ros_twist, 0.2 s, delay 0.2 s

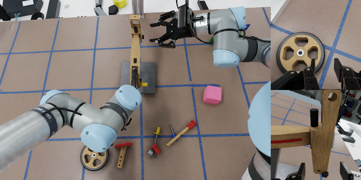R 691 -61 220, 22 89 -40, 93 -7 35, 60. L 303 179 77, -21 53 -82, 92 38 1, 36. Camera 179 -17 801, 41 4 -91, -2 -100 -6

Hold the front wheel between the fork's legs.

right_twist: {linear: {x: 0.000, y: 0.000, z: 0.000}, angular: {x: 0.00, y: 0.00, z: 0.00}}
right_gripper: {position: 0.060}
left_twist: {linear: {x: -0.007, y: 0.016, z: -0.022}, angular: {x: 0.00, y: 0.00, z: 0.00}}
left_gripper: {position: 0.035}
